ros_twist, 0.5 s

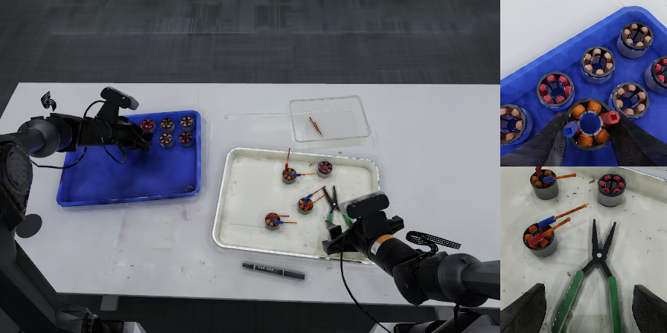R 231 -186 56, 65 25 -72, 34 -94 -2, 67. L 460 288 61, 53 -32 -79, -51 -86 1, 34. Camera -7 -8 718, 49 3 -87, 1 -100 -3

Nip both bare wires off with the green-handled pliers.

right_twist: {linear: {x: -0.015, y: -0.003, z: 0.029}, angular: {x: -0.01, y: -0.05, z: 0.12}}
right_gripper: {position: 0.068}
left_twist: {linear: {x: 0.000, y: 0.000, z: 0.000}, angular: {x: 0.00, y: 0.00, z: 0.00}}
left_gripper: {position: 0.000}
